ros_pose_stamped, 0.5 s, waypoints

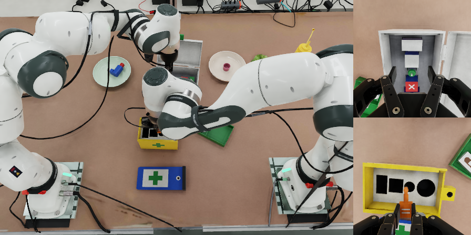R 164 67 161, -2 3 -100, 1 -100 -3, 21. L 454 24 143, -1 0 -100, 99 -14 -1, 64. Camera -231 7 1070, 44 -1 -90, -3 -100 0
right_pose: {position: {x: 0.1640, y: 0.0674, z: 0.1606}, orientation: {x: -1.000, y: -0.005, z: 0.009, w: 0.015}}
right_gripper: {position: 0.0214}
left_pose: {position: {x: 0.4540, y: 0.0235, z: 0.1435}, orientation: {x: -0.755, y: -0.656, z: 0.001, w: 0.003}}
left_gripper: {position: 0.0636}

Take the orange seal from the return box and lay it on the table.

right_pose: {position: {x: 0.1692, y: 0.0637, z: 0.1631}, orientation: {x: -0.847, y: -0.532, z: 0.003, w: 0.005}}
right_gripper: {position: 0.0001}
left_pose: {position: {x: 0.4542, y: 0.0237, z: 0.1434}, orientation: {x: -0.755, y: -0.656, z: 0.001, w: 0.003}}
left_gripper: {position: 0.0641}
